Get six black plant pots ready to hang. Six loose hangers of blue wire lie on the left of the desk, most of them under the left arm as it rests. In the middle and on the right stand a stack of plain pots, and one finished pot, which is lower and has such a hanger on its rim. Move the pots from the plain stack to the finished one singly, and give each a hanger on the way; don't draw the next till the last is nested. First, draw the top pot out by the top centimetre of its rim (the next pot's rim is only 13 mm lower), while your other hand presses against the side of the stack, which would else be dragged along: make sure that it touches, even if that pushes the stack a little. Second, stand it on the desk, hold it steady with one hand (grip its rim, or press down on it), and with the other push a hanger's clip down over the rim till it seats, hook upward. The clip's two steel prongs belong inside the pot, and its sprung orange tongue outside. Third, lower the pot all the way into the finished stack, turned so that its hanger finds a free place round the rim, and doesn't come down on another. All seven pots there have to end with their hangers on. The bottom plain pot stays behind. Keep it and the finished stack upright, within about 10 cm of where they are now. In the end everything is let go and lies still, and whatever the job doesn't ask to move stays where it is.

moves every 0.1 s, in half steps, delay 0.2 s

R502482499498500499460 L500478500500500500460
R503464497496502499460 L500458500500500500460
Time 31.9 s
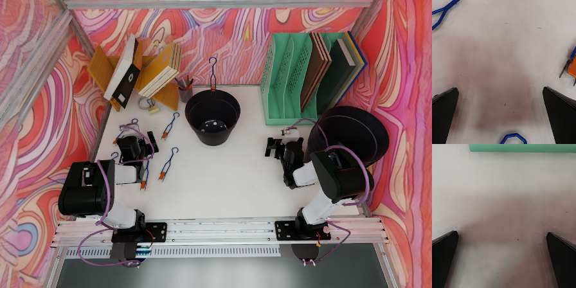C559 R569706374502535594600500497094 L413701373475541588595492531094

R495440496493504496460 L515430498502504501460
R485418502494508492480 L532404503506510500460
R481408509495510490485 L555406506507516498460
R483410507490512491495 L571424500505520497470
R494424500488514490500 L575450493501522498490
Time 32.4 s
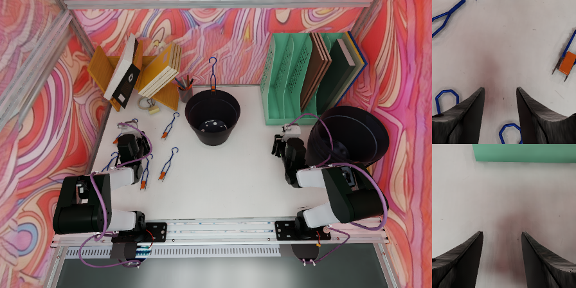C559 R566694374503536593600498498037 L416691372477540589596492528015

R501424496487514494500 L579464488499522498500
R502420492491514495500 L582462491501522496500
R504410493492512498500 L587456495506524495500
R506424495496510499500 L566454501507518496500
R508420494496510499500 L566456501510516495500
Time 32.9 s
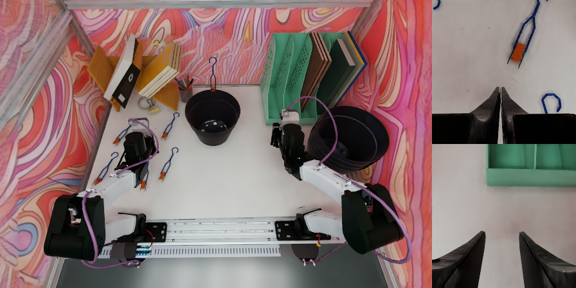C559 R563679375507539592600494494037 L433687368493543590599492511002

R509418492496510501500 L571456500510516495500
R509404490498510501500 L584454498511520493500
R506410493501510502500 L566454501511516493500
R514410488501510504500 L566450503511514491500
R522414483498510506500 L570450502511516491500
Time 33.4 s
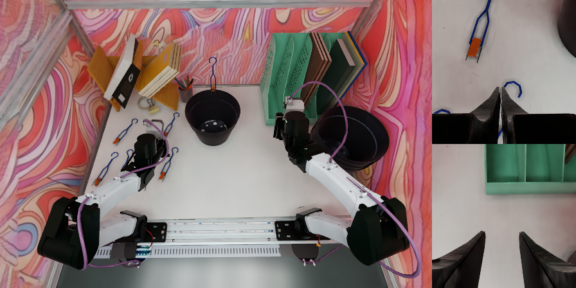C559 R563664374510541591599494492037 L447686365508543590600492495002

R527404481498510506500 L588450497513520491500
R524414484502508507500 L570454502511516491500
R538420478502510509500 L570456502511514491500
R548430471499510510500 L574454503511514491500
R558424467499512510500 L592454498512520489500
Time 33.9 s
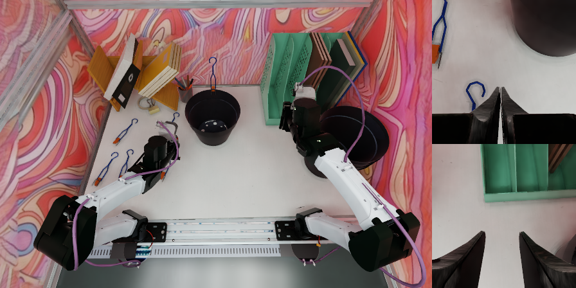C559 R566650372512542590599497489037 L460684362521541589598491482002

R541430475502508509500 L575460501511516491500
R545436469503508511500 L572460503512514489500
R552446465501510511500 L578456504512514489500
R568448460500514513500 L598450500512520487500
R551450467503510511500 L580450505512516487500
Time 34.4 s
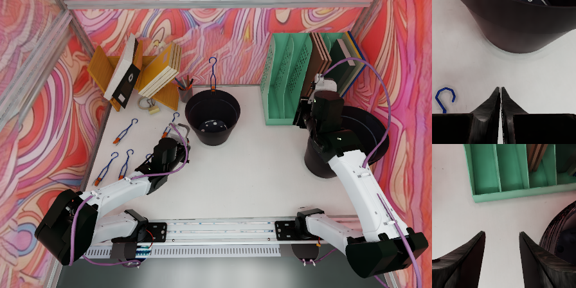C559 R576641367517545588598500481037 L473684358532541585595491469002

R550450467505508510500 L578450504513514485500
R553454464503508509500 L581452501513516485500
R566452459503512511500 L602452495513520485500
R550454467504508507500 L584452500513516485500
R548456466505508506500 L584450500513516485500
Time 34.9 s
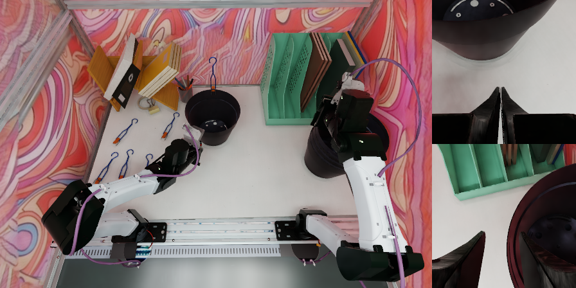C559 R590636361523547585595506470037 L487683354544540580589490456002

R549460462503508505500 L584448500513516485500
R565460457503512505500 L602448493513520485500
R554460466505510504500 L587452495513518485500
R548462466506506502500 L585452494513518485500
R550466467506506502500 L585452494513518485500
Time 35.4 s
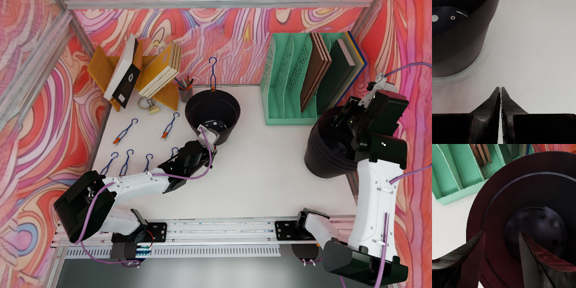C559 R604632353532548581590511458037 L502681351554537575583490445002

R564462459506510502500 L603450491513522485500
R553462468506508500500 L591452490513520485500
R548466471504506501500 L589452489512520487500
R552472472504506501500 L589454487514520488500
R568474462504512501500 L605452485515522486500
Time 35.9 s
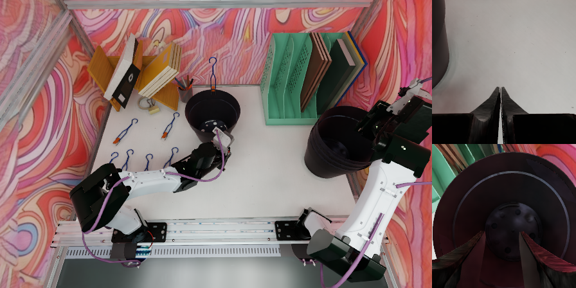C559 R615629346538549579585514450037 L514681348562535570577489437002

R555476468504510499500 L589454487514520488500
R546478472504506499500 L589456487512520487500
R547478476507506498500 L592452486515520486500
R560480468507510498500 L608450482515524486500
R549480477505508497500 L588456485513520485500
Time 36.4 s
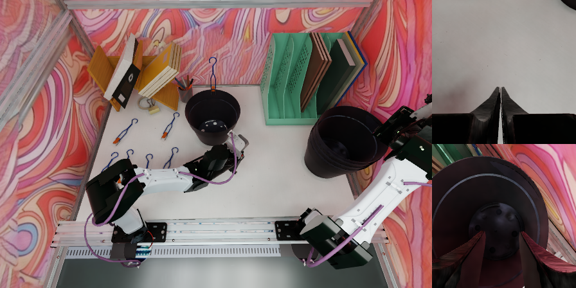C559 R627629339544551574579518441037 L528679345570532564569490429002

R538488484506504495500 L588456485512520487500
R533492487506502495500 L590456485512520487500
R539502480506506495500 L608452482513522485500
R534502485506506495500 L589458483512520487500
R520516497504502495500 L587462482512520487500
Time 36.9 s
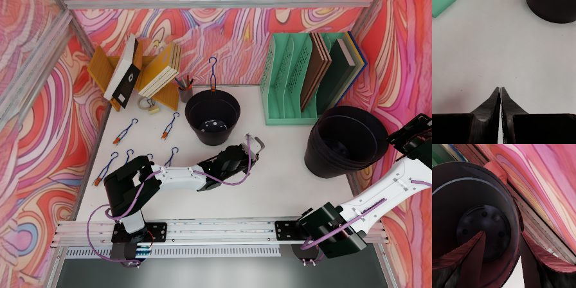C559 R636630333550551570572520434037 L543678341578528556560491421002

R507520506504498495500 L588462485512520487500
R503526509504498495500 L605456485513520485500
R502508509505498491500 L614456482513522485500
R504490507505498489500 L610458483512520487500
R507480506505498489500 L593462488510518488500
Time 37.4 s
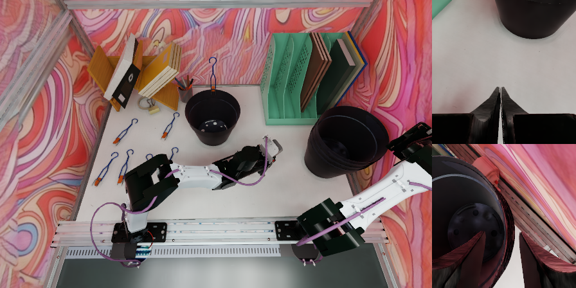C559 R637638332549554568570521432037 L558677339584524549552492415002

R507480506505498491500 L579470494509514492500
R505482506505500491500 L564478496506512495500
R505482506505500491500 L557482496505510497500
R505482506505500491500 L550484494505508497500
R505484504504500493500 L538484491505508497500
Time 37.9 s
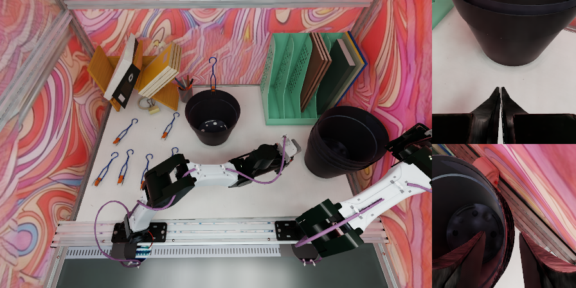C559 R638637332550553569571521433037 L572674339588519544546493411002

R505486504504500493500 L533484493503506497500
R505488504504500495500 L530484497503506497500
R503490503 L534480500503504497500
R503490503 L534482500503504497500
R503492503 L532484499503504497500
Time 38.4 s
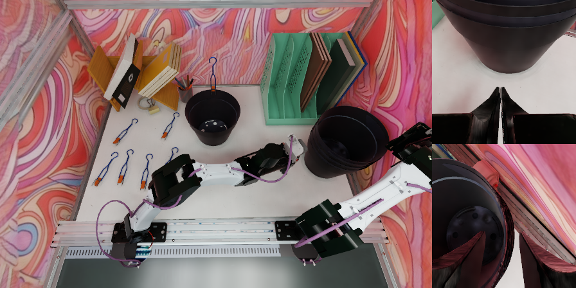C559 R638637333551551569571520433037 L576675339589519542544494411002

R503492503 L530484498503504497500
R503492503 L524486497503504497500
R501492502 L520484496503504497500
R502492501 L516482494503504497500
R502492501 L516480494504504495500
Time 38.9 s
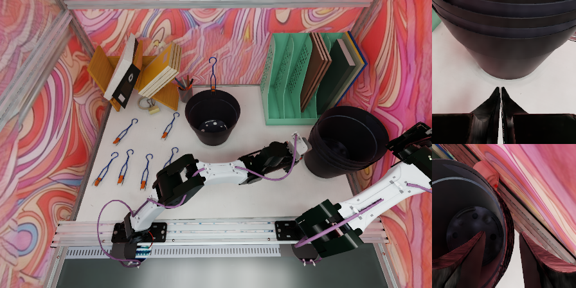C559 R638636333551551570571520433037 L579675340588520542544494411002

R502494501 L516480494504504495500
R501494502 L516480494504504495500
R501494502 L516480494504504495500
R501494502 L516480494504504495500
R502494501 L516480494504504495500
R502494501 L516480494504504495500
R502496501 L514482494504504495500
R500496500 L508488494
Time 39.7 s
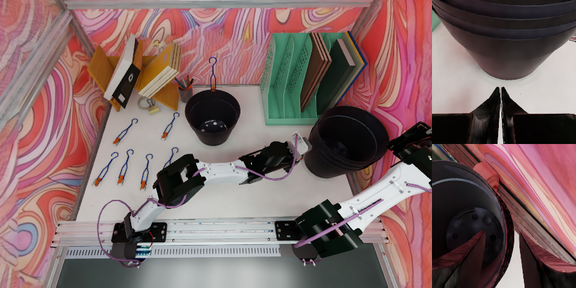C559 R638636333551550570571520433037 L580674340589519542544494410002

R500496500 L504496495
L502498499
hold
hold
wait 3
L502496499
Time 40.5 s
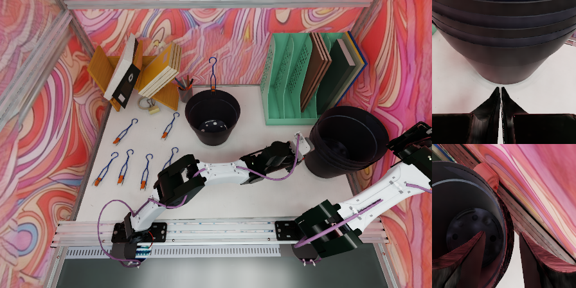C559 R638636333551550570572520433037 L581673340589518541543494410002

L502494501
L502494501
L502494501
L502494501
L500494500
R501508504 L508492500
R502516507 L516494503
R502524509 L524494505
R503524509 L526498504
R503520509 L524504503
